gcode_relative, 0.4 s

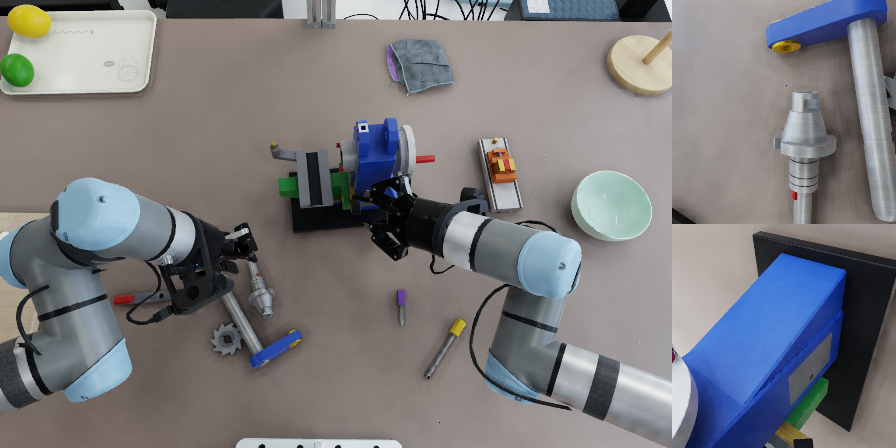R 481 -68 114, 45 70 -56, -76 -2 -64, 33. L 404 134 55, 6 -34 -94, -41 85 -34, 37. Camera 211 -16 774, 34 -2 -94, 0 -100 1

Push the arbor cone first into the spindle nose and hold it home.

T1 G91 G1 X0.0 Y0.0 Z0.0 A0.0 B0.0 C0.0 S32.3
T2 G91 G1 X-15.8 Y-13.3 Z-5.3 A-8.5 B10.7 C-5.1 S37.0
